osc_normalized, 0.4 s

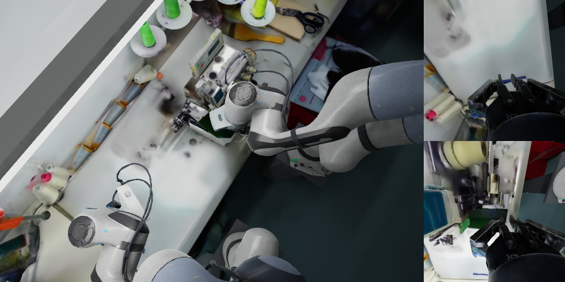R 285 -118 152, -2 -1 -100, -100 -9 2, 23. L 416 368 148, 1 -1 -100, -94 33 -1, 32. Camera 217 135 1098, 12 -17 -98, -82 -57 0

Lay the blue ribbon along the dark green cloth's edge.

[0.004, -0.095, 0.486, -0.003, -0.001, -0.216, 0.30, 0.124, 0.389, -0.326, 0.002, -0.006, 0.208, 0.26]
